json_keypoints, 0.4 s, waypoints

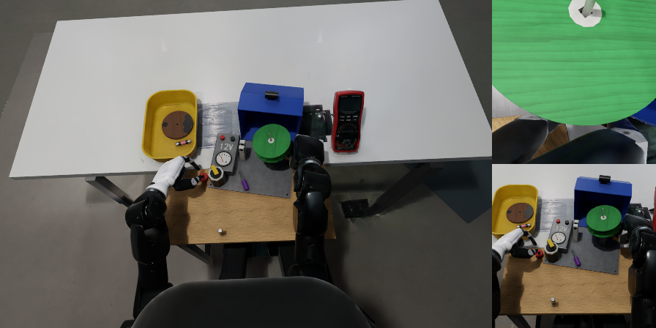R 531 -115 56, 25 29 -92, 95 -24 18, 0, tips -6 98 165, -6 127 173, -16 96 119, -34 97 119, -51 98 109. L 485 151 55, 18 -62 -77, 97 24 4, 16, tips -13 98 169, -14 141 176, 1 103 122, 22 107 121, 38 109 117. Camera 154 -11 853, 40 3 -91, -2 -100 -5
{"right": {"points": [501.3, -149.2, 166.8, 521.7, -112.3, 54.0, 540.8, -117.1, 57.6], "thumb": [-5.6, 97.5, 164.9], "index": [-5.5, 127.2, 173.5], "middle": [-16.3, 96.4, 119.1], "ring": [-33.9, 97.2, 118.6], "little": [-50.8, 97.6, 108.6]}, "left": {"points": [463.4, 225.5, 147.1, 502.4, 155.7, 55.8, 467.6, 147.2, 54.5], "thumb": [-13.4, 97.8, 168.5], "index": [-14.3, 141.1, 175.7], "middle": [1.1, 103.1, 121.5], "ring": [21.8, 106.9, 120.9], "little": [37.6, 109.4, 117.4]}}

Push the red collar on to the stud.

{"right": {"points": [502.2, -148.7, 163.2, 520.7, -111.5, 50.1, 539.8, -116.3, 53.5], "thumb": [-5.5, 97.1, 165.1], "index": [-5.5, 126.3, 173.1]}, "left": {"points": [468.2, 225.5, 130.6, 507.9, 155.6, 39.1, 467.2, 145.6, 38.7], "thumb": [-13.4, 98.3, 168.3], "index": [-14.3, 140.4, 175.5]}}
